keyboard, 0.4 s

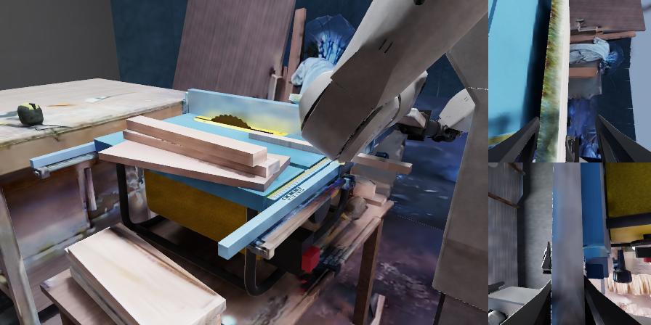R 505 299 1125, -90 -31 -30, -22 93 -31, 26. L 357 205 1029, -7 34 94, 21 -91 35, 58. Camera 617, 0 37 93, 100 0 0

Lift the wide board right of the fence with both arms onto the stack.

R> a1 r1 w2 i1 x26 L> d2 f4 s2
